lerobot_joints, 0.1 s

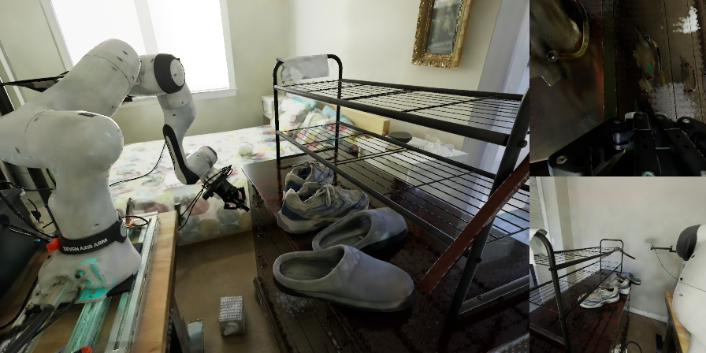R joints 64 60 -4 -101 -65 127 39, 395 399 -166, 61 -45 -65, -74 -2 -68, 2. Camera 279 -564 427, 19 89 -42, 97 -24 -7
{"j1.pos": 64.2, "j2.pos": 59.9, "j3.pos": -3.8, "j4.pos": -100.6, "j5.pos": -65.5, "j6.pos": 126.8, "j7.pos": 39.1, "grip.pos": 3}

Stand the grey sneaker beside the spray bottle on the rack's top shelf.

{"j1.pos": 60.4, "j2.pos": 44.6, "j3.pos": -2.5, "j4.pos": -117.1, "j5.pos": -64.9, "j6.pos": 138.0, "j7.pos": 45.6, "grip.pos": 44}
